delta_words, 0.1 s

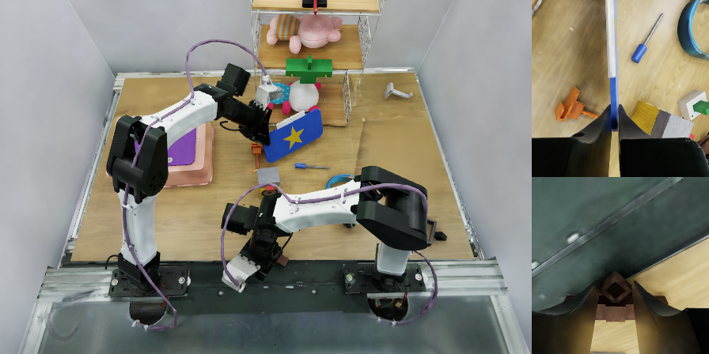R -31 840 213, -21 92 -34, -85 1 53, 35. L -14 755 549, 71 70 11, 49 -37 -79, 5. Camera 861, -2 87 49, 100 2 0

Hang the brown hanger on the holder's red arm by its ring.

R left 3 up 46 away 3 cw 2 tipleft 3 close 35 L close 5
